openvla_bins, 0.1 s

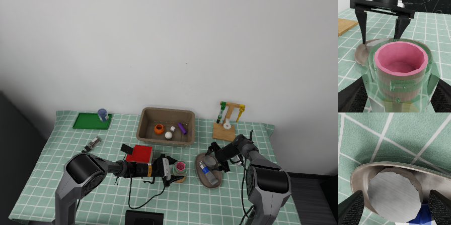R 210 244 896, -40 53 74, 35 84 -41, 72. L 47 259 816, 94 10 34, 15 75 -64, 63. Camera 872, 1 -65 -76

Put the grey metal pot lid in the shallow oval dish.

127 122 119 131 128 124 187 128 128 128 128 128 128 57
